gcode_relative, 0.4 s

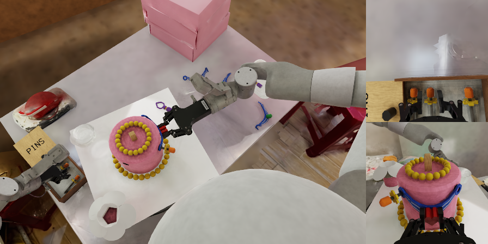R 364 -41 272, -1 99 -17, 100 1 -2, 22. L 500 313 39, 38 -38 -84, -91 -33 -27, 25. Camera 108 37 897, 37 -19 -91, -47 -89 0

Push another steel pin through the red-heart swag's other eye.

T1 G91 G1 X0.0 Y0.0 Z0.0 A0.0 B0.0 C0.0 S8.4
T2 G91 G1 X3.6 Y-3.6 Z-9.0
